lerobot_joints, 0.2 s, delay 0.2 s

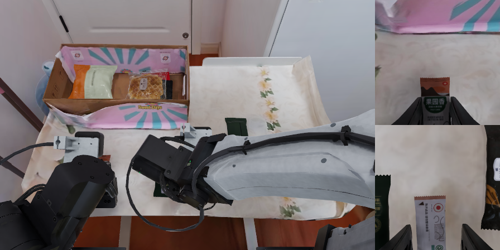R joints 63 93 42 -29 22 61, 181 -11 17, 41 -2 -91, 0 -100 2, 44. L joints -44 21 11 -41 -32 -33, 178 179 73, 75 0 -66, 0 -100 0, 25. Camera -25 5 570, 52 0 -86, 0 -100 0
{"right_j1.pos": 63.3, "right_j2.pos": 92.7, "right_j3.pos": 42.1, "right_j4.pos": -28.8, "right_j5.pos": 22.0, "right_j6.pos": 61.1, "right_grip.pos": 45, "left_j1.pos": -44.4, "left_j2.pos": 21.0, "left_j3.pos": 10.8, "left_j4.pos": -40.6, "left_j5.pos": -31.5, "left_j6.pos": -32.7, "left_grip.pos": 25}

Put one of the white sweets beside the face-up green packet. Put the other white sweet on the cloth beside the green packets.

{"right_j1.pos": 61.9, "right_j2.pos": 84.6, "right_j3.pos": 48.5, "right_j4.pos": -39.4, "right_j5.pos": 21.4, "right_j6.pos": 59.0, "right_grip.pos": 45, "left_j1.pos": -44.4, "left_j2.pos": 21.0, "left_j3.pos": 10.8, "left_j4.pos": -40.6, "left_j5.pos": -31.5, "left_j6.pos": -32.7, "left_grip.pos": 23}
